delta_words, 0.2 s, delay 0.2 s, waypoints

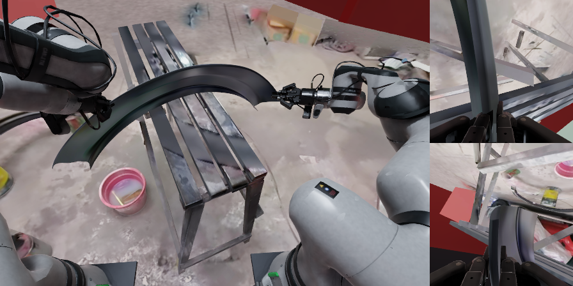R 302 650 818, -91 23 34, -27 29 -92, 16. L -324 484 540, 12 72 68, -53 -53 66, 8. Camera 1514, 3 78 63, 100 -3 0

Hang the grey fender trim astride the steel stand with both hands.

R right 7 up 6 near 4 tipnear 1 ccw 1 tipleft 2 close 16 L right 4 up 35 away 25 tipaway 3 tipright 1 close 8
